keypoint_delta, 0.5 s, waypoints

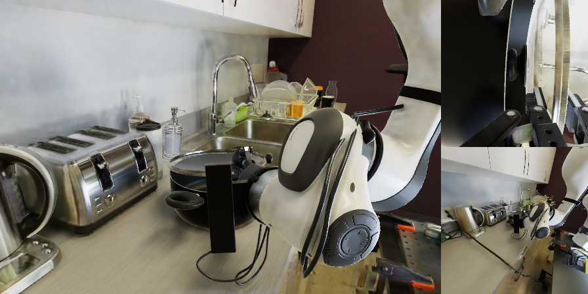R 27 251 559, -32 20 93, -5 -98 19, 18. Camera 396, 0 33 94, 100 0 0

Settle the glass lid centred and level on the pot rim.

R501490503503525493500497503
